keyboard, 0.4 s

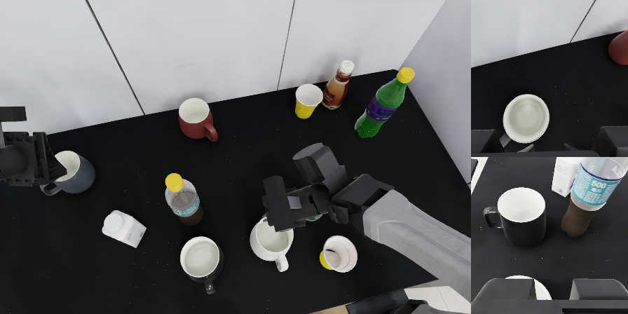R 69 663 165, -76 64 -9, -20 -10 97, 7. L -391 598 247, 17 80 58, 98 -15 -9, 36. Camera 749, 0 90 43, 100 0 0

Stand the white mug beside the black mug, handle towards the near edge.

R> x7 L> x1
